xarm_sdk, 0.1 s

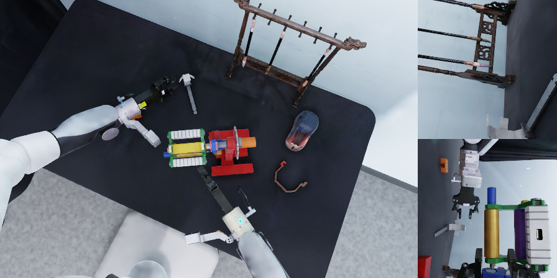R 416 -24 151, 45 89 2, -7 1 100, 32. L 635 215 72, 89 -44 -6, -14 -13 -98, 28. Camera 321 -96 1029, 21 11 -97, 48 -88 0
right.set_servo_cartesian([416.4, -23.6, 150.8, 88.9, 3.6, 152.9])
right.set_gripper_position(394)
left.set_servo_cartesian([635.0, 215.0, 72.5, -93.8, -10.3, -115.8])
left.set_gripper_position(347)

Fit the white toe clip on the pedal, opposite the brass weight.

right.set_servo_cartesian([416.5, -23.6, 150.8, 89.0, 3.6, 152.9])
right.set_gripper_position(395)
left.set_servo_cartesian([647.6, 199.5, 73.0, -93.7, -10.3, -115.7])
left.set_gripper_position(362)
